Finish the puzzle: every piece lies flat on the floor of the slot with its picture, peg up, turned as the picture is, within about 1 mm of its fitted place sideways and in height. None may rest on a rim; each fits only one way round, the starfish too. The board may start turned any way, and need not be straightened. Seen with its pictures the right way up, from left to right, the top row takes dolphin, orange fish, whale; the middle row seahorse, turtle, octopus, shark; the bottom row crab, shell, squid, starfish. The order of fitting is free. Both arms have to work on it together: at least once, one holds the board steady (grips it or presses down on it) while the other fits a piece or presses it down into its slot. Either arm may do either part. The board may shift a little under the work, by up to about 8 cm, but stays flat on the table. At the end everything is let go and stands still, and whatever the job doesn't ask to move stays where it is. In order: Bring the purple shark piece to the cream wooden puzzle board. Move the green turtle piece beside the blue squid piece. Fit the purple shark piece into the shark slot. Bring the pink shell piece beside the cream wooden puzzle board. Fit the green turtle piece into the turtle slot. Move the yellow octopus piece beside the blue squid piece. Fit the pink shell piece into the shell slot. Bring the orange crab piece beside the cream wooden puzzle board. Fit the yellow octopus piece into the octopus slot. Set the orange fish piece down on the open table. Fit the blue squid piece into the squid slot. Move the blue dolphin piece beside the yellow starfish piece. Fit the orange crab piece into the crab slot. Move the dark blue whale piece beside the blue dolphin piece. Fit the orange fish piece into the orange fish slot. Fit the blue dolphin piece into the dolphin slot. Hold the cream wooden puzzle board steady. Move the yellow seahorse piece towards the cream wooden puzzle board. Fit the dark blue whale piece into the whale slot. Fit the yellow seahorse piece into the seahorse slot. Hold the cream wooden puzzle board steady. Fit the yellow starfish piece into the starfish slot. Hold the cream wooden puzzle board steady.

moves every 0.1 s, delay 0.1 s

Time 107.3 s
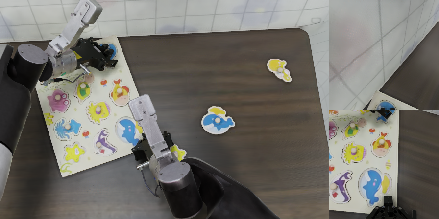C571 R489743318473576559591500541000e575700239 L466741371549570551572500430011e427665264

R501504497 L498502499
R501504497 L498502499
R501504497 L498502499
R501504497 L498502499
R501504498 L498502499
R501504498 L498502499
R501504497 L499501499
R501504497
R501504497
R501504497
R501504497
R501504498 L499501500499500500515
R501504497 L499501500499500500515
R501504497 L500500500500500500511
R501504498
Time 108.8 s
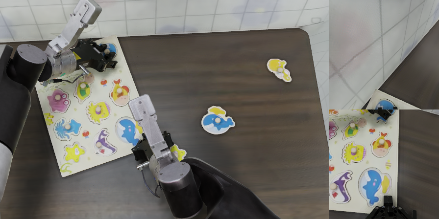C571 R489743318473576559591500541000e575700239 L466742370550571550572499430023e428665264

R501504497
R501504497
R501504498
R501504497 L500494501
R501504497 L500489501
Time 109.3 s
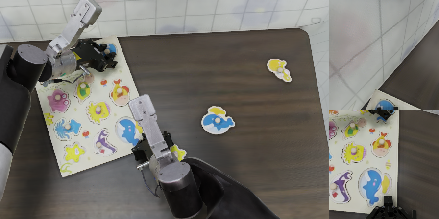C571 R489743318473576559591500541000e575700239 L465742370549571550572499431024e426665264

R501498498 L503483500
R501492498 L509477500502499499500
R504484501500499500500 L516480494502498499500
R506476504501498501500 L522485488501497499500
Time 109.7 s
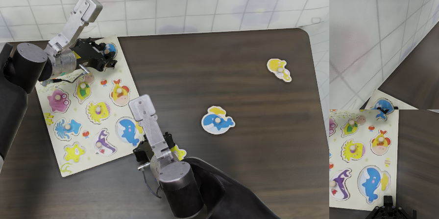C571 R490741317474578557591499542000e577700240 L467737368547572552574500433024e421666260

R518480511501496501525 L529490482501496499500
R526486516501494501525 L534492479502495498500
R538491522501492500520e545478520 L536494477501495498500
R543493524500491499505e552471522 L536494477501495498500
